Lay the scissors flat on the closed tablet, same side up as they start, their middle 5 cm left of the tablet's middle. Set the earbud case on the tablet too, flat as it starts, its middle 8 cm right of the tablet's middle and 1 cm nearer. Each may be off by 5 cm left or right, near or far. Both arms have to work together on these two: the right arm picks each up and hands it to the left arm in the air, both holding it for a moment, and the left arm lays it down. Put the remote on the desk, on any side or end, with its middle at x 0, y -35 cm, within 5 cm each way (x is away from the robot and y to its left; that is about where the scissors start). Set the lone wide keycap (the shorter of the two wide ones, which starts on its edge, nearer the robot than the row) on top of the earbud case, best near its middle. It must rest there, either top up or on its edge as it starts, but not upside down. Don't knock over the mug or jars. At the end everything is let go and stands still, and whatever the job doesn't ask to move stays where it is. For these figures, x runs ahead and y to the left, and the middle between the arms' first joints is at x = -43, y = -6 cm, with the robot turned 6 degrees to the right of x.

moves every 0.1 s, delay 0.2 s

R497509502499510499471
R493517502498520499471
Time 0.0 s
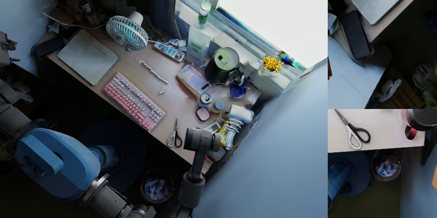C580 R541768255499600500575501434068 L339768357521595523518519403068

R489528504498532498492
R486537506497544497500
R485540506496547497500
R485541505496549497500
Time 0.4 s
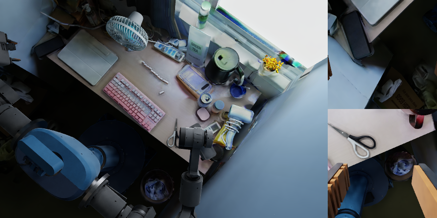C580 R537778257501600498541497409040 L339768357521595523518519403068

R485542506497548497500
R485542507497547496500
R483548508497548495500
R480554508497548493500
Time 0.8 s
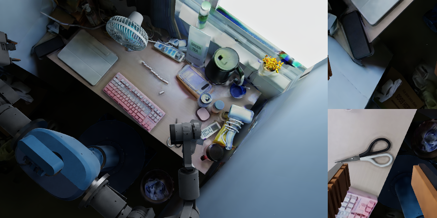C580 R530796260501600492463493407040 L339768357521595523518519403068

R481551508497548493500
R483548508497548493500
R486540506497545493500
R488533504497540494500
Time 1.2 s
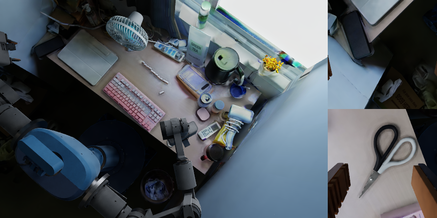C580 R522819264502599487407497462040 L339768357521595523518519403068

R492528503498521497500
R495525502499503499500
R498512501
hold
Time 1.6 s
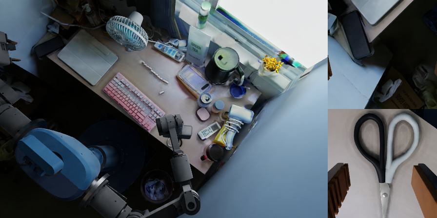C580 R518834266501598483400502508040 L339768357521595523518519403068

hold
hold
R501509507506500500500
R501521514512500501500
R502527516514500501500
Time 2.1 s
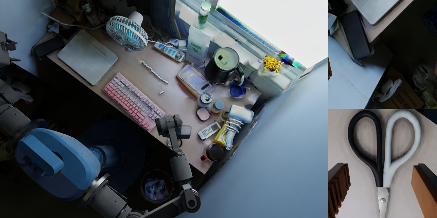C580 R517837267501599484400502508040 L339768357521595523518519403068

R502529518515500501500
R502525510508500500500
R501520501
R500510500
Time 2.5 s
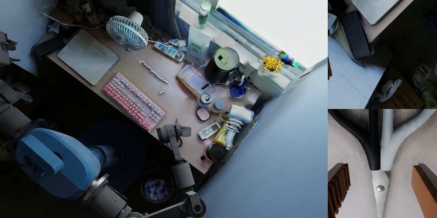C580 R518848274500600504400500508040 L339768357521595523518519403068

R500502500
hold
hold
R500500500500500500460 L510505497498494499466
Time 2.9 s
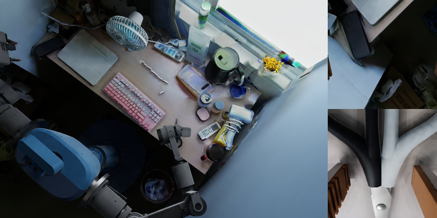C580 R518852274500600504400500508040 L339768357521595523518519403068

R500500500500500500460 L520510495496489499466
R500499500500500500472 L534517491493483498491
R500500500500500500472 L545522488490476497500
R500500500500500500472 L551525486488473498500
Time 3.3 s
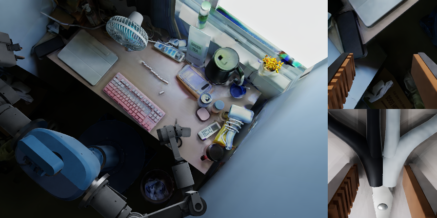C580 R518852274500600505400500508028 L345771355519596521532514406036

L554527485487470497500
R500489500 L554527485487469497500
R500479500 L554527485487468497500
R497471503 L555527485488468497500
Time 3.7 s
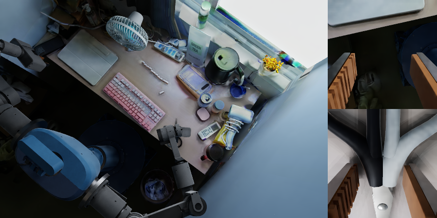C580 R518852274500600505400500508028 L365781350518598512566497425035

R493466505 L555527485488469498500
R479473515501491500490 L555527485489474500500
R466482524502483501490 L554528485491478502500
R456490529501481501490 L555528485491477503500
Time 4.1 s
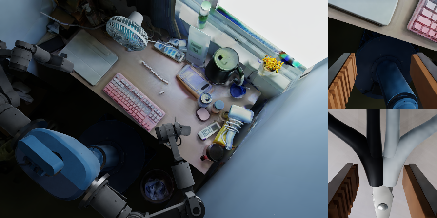C580 R515839276500600505400500505028 L392794343519598500595482475035

R451495533501481501490 L555527484490476503500
R449496533501482501490 L555527484490475503500
R449496533501483501490 L555528484489473503500
R449497533502480501490 L554528483489472503500
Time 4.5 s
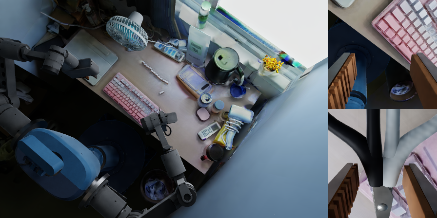C580 R497835289497600506403498477028 L417805337517598492597485516035

R449497533503476500490 L554527484489472503500
R451497531502478500490 L546524485490477503500
R453497529502481501490 L537522485492481502500
R463497522502486501490 L526519486496490501500
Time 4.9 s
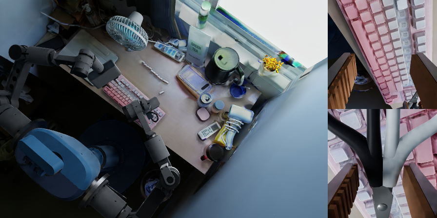C580 R476833304494599508415499447028 L440817331518597483581495558035

R474498515501491500490 L517516487
R487499508500496500490 L509508493
R495500501 L502502498
hold
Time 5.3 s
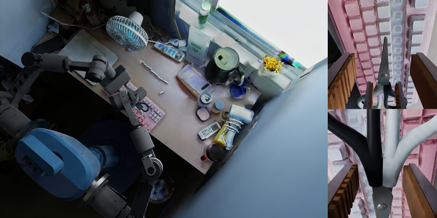C580 R462832313491599509426500432028 L450824325519596480573500568035

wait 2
L505505495499500500500
L509510490
L510513487498500500500
L510514487
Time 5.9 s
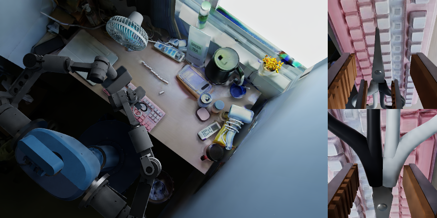C580 R461832313491599509426499432028 L452826324519596479573500568035

L507514491
L505514495
L502508498500500501471
L500502499500500501471
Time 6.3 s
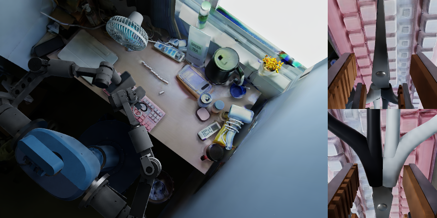C580 R461832313491599509426499432028 L455832320519596478573502568035

L500500500500500500495
L500500500500500500495
L500500500500500500495
hold
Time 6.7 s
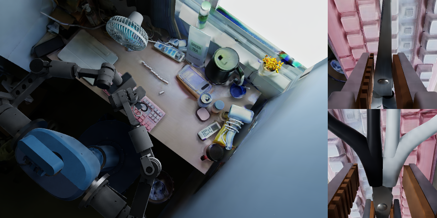C580 R462832313491599509426500433028 L456833319518596477573502568012

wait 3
R500500500500499500522
R500500500500499500522
R500500500500501500510
hold
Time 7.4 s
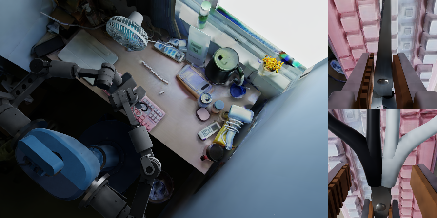C580 R462832313491599509427500432039 L456833319518596477573502568012

hold
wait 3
R503489498
R507478497
R522480491499510499518 L492500508500501500490
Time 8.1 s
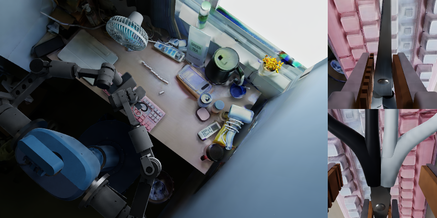C580 R462831313491599509427499432050 L456833319518596477573502568011

R535485484497520498518 L484500516500503500490
R549493479496526497500 L473501528500504500490
R557499477496530496500 L464501538500506500490
R561501476496531496500 L460501543500507500490
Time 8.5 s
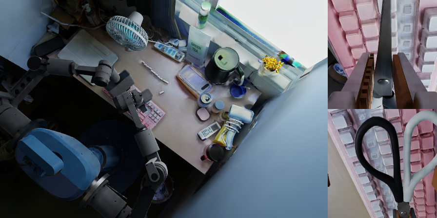C580 R473824307495600507414499449067 L451833324517596477576502565011

R560501475496531496500 L458501544500507500490
R560501474496531496500 L457501545500507500490
R560501474497531496500 L457502544500508500490
R560501475498531495500 L457503544500507500490
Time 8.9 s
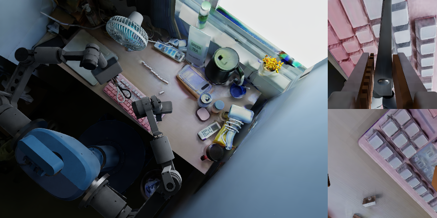C580 R495824298502600502401502490067 L436834340515596476582501557011

R560502475499531494500 L457503544500506500490
R559502474500530493500 L457503544500505499490
R559501474500530493500 L457504544500505499490
R556502475499531493500 L457505544500505500490
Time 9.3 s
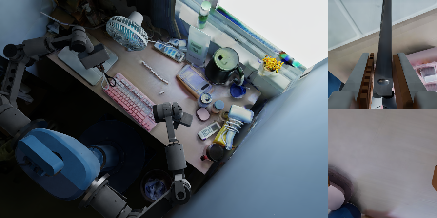C580 R525825286510599495410511543067 L415835361512596475590500544011

R553503477499531493500 L458506543499505500490
R536509484500519496500 L458507543499506500490
R521514490500508498500 L457507543500506500490
R510509496500503499500 L463508537500506500490
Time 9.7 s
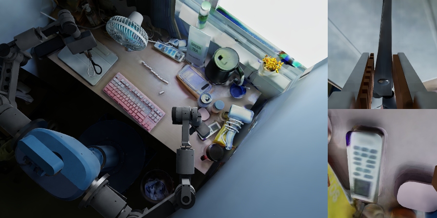C580 R548826275517598488439520577067 L396837380510596473594500535011

R502502499 L468508532500505500490
L479510521500503500490
L488512512
L494513507
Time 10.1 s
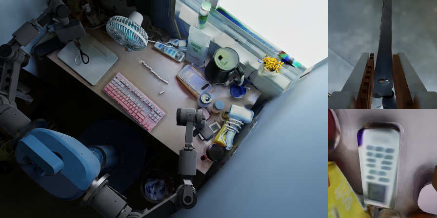C580 R552829273517598487443521580067 L380841397508596473596499527011

L497515504
L499509501
L499502500
hold
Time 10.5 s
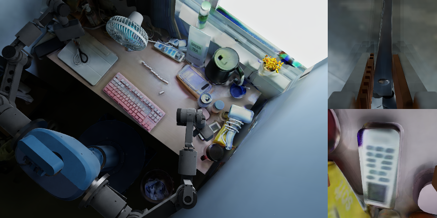C580 R552829273517598487443521580067 L377846399508596472596500527011

hold
R505511501 L500500500500501500529
R510521502 L500500500500501500529
R514529502 L500491500500500500510
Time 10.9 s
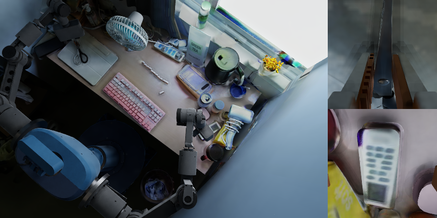C580 R552830273517598487443521580067 L377847399508596472596500526020

R516535503 L500482500
R512529502 L500472500
R507521500 L501465500
R504516499 L500471500
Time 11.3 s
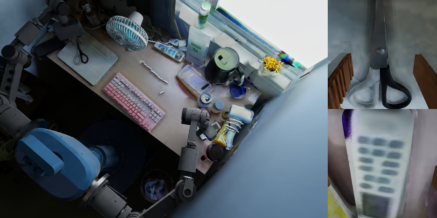C580 R558842274517598487443521580067 L378841399507596472597500526039

R501515498 L500478500
R500508498 L500488500
L500497500
hold
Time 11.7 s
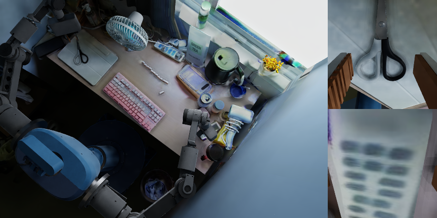C580 R560849274517598487443521580067 L378830399508596472597500526039

hold
hold
R500500500500499500460
R500500500500499500460
R500500500500500500460
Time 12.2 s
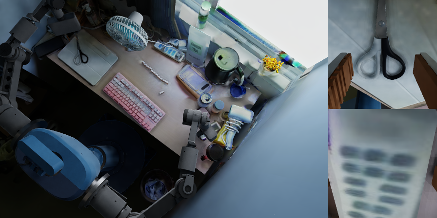C580 R560849274517598487443521579062 L378829399508596472597500526039

R500500500500500500460
R500500500500500500460
R497489502
R494478504
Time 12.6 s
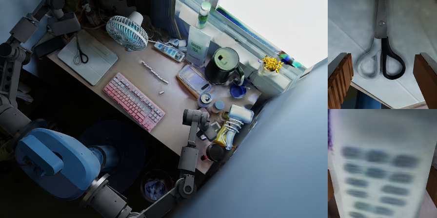C580 R560849274517598487443521579056 L377829399508596472597500526039

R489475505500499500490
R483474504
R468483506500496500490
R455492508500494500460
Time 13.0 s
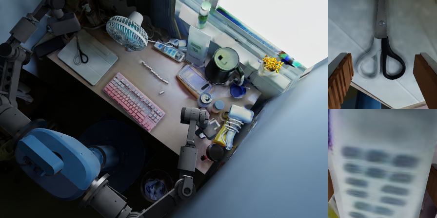C580 R557842275518598487442521579056 L377829399508596472597500526039

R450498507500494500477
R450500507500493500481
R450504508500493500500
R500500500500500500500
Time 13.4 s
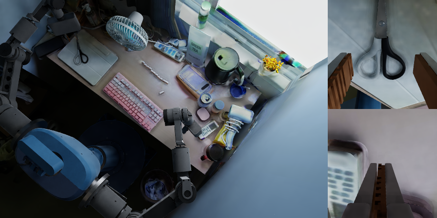C580 R539837279519598489437520575000 L377829399508596472597500526039

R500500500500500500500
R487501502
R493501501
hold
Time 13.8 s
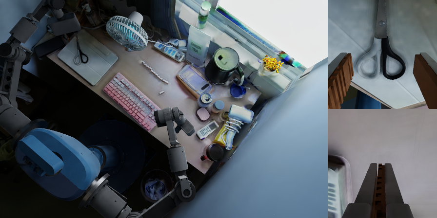C580 R529837280519598490434520572000 L377829399508596472597500526039

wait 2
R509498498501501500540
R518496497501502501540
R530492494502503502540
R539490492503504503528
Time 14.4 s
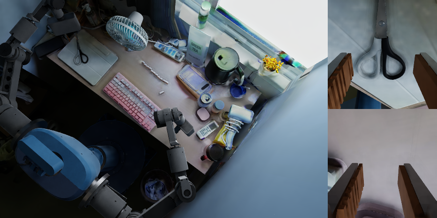C580 R531837279519598490434520572031 L377829399508596472597500526039

R543490490503505503509
R542490491503504502500
R529500494502503501500
R516510496
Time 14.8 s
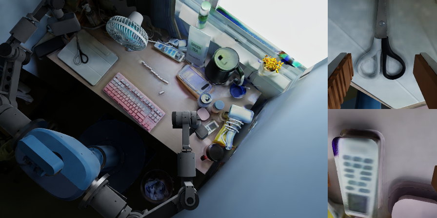C580 R545834276515599493437515576067 L377829399508596472597500526039

R507507498
hold
hold
hold
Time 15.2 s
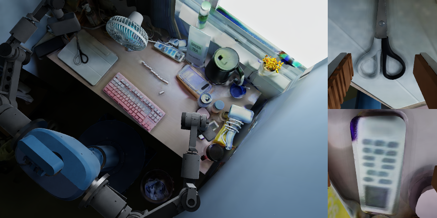C580 R554835274514599494439513578067 L377829399508596472597500526039

R504508502
R508516503
R509522503
R510524504500499501500
R506520502
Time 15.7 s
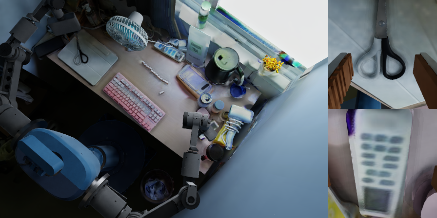C580 R556840275514599494439513578067 L377829399508596472597500526039

R502515500
R502513499
R501512499
R500507499
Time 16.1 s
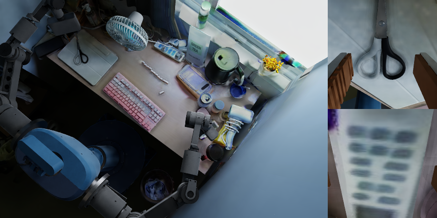C580 R559848276513599494438512578067 L377829399508596472597500526039

hold
hold
hold
R500500500500500500460
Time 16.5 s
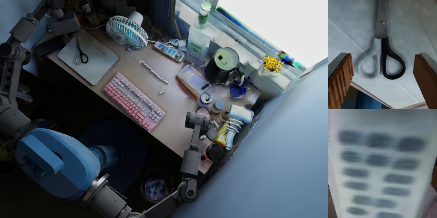C580 R559850276513599494438512577067 L377829399508596472597500526039

R500500500500500500460
R500500500500500500460
R500500500500500500460
R500500500500500500460
